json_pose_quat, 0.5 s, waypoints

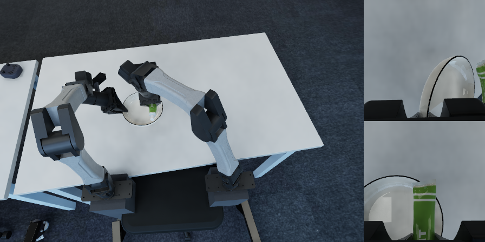R 315 50 174, 42 -4 -90, 3 -100 6, 31. L 321 180 127, 29 -62 -73, 2 -76 65, 12. Camera -176 -42 916, 48 -3 -88, -7 -100 0
{"right": {"position": [0.315, 0.050, 0.174], "rotation": [0.024, 0.976, 0.023, 0.217], "gripper": 0.031}, "left": {"position": [0.321, 0.180, 0.127], "rotation": [0.340, 0.929, 0.057, 0.134], "gripper": 0.012}}

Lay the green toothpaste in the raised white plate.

{"right": {"position": [0.310, 0.096, 0.170], "rotation": [-0.030, 0.964, 0.185, 0.186], "gripper": 0.021}, "left": {"gripper": 0.000}}
